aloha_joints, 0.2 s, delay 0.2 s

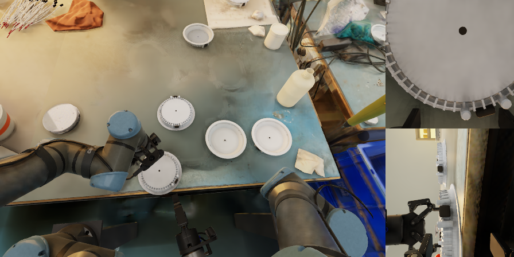R joints 40 -125 -132 -90 23 258, 134 48 7, 96 26 -11, -10 -3 -99, 68. L joints -106 -93 -142 -34 91 124, 302 159 7, 1 0 -100, -64 77 -1, 87. Camera 82 22 731, 41 -8 -91, -8 -100 5
[-1.857, -1.619, -2.477, -0.585, 1.582, 2.163, 1.00, 0.692, -2.183, -2.307, -1.564, 0.405, 4.505, 0.78]

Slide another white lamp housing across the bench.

[-1.911, -1.581, -2.479, -0.621, 1.584, 2.110, 1.00, 0.692, -2.183, -2.307, -1.564, 0.405, 4.505, 0.78]
